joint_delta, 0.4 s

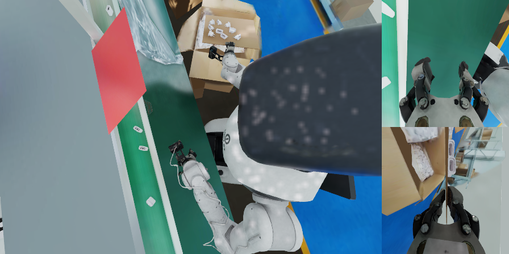R joints -120 -94 131 -122 -140 -9 59, 65 -640 158, -4 -92 -38, -1 -38 92, 3. L joints 73 -55 -45 -129 59 3 -80, 281 69 140, 26 -34 -91, -80 -60 0, 63. Camera 246 52 1007, 2 -16 -99, -100 -9 0

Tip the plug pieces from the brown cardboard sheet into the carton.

R520513552473597399525497 L500500500500500500500501
